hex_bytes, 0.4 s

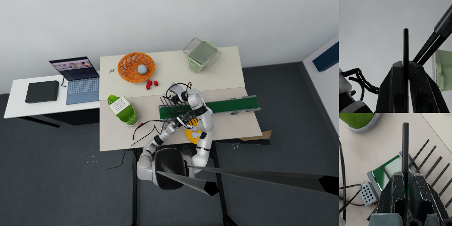R 5 768 328, -64 76 13, 42 21 88, 5. L 129 792 266, 75 -21 63, 4 96 28, 6. Camera 987, -1 95 30, 100 1 0

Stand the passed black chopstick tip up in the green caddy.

8308007B58088007FDBA57C47EF7B38047E7791FFF
